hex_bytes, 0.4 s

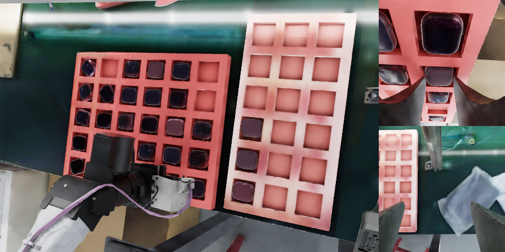R 76 417 -60, 12 57 81, 99 2 -15, 87. L -412 690 -71, 0 100 1, -7 1 -100, 36. Camera 723, -40 92 6, 92 40 0

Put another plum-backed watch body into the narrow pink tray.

8008008008008008000007FD80F8477A87F48A6984
